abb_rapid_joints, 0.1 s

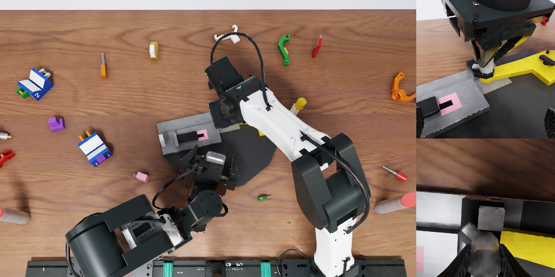R joints 31 120 89 -44 2 13, 395 -27 55, 24 8 -97, 29 -96 -1, 22. L joints -58 105 19 65 -41 -14, 282 7 81, 93 -25 -26, -27 -96 -1, 94. Camera 41 24 908, 32 0 -95, 0 -100 0
T_ROB_R: MoveAbsJ [30.7,119.6,88.9,-44.5,2.3,13.5], vmax, fine, tool0;
T_ROB_R: g_MoveTo 21.8;
T_ROB_L: MoveAbsJ [-58.3,104.6,19.3,64.6,-41.4,-14.2], vmax, fine, tool0;
T_ROB_L: g_MoveTo 94.0;

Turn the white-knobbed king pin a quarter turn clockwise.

T_ROB_R: MoveAbsJ [31.6,120.5,90.5,-45.9,4.6,22.6], vmax, fine, tool0;
T_ROB_R: g_MoveTo 0.0;
T_ROB_L: g_MoveTo 95.0;
